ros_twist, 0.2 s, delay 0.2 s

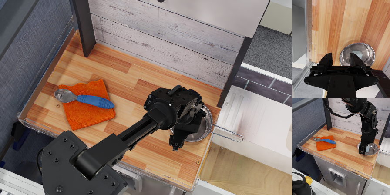R 284 -85 68, 0 0 -100, 97 22 -1, 40. Camera 15 -139 857, 36 17 -92, 42 -91 0

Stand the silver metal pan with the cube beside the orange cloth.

twist: {linear: {x: -0.002, y: -0.026, z: -0.016}, angular: {x: 0.00, y: 0.00, z: 0.00}}
gripper: {position: 0.040}
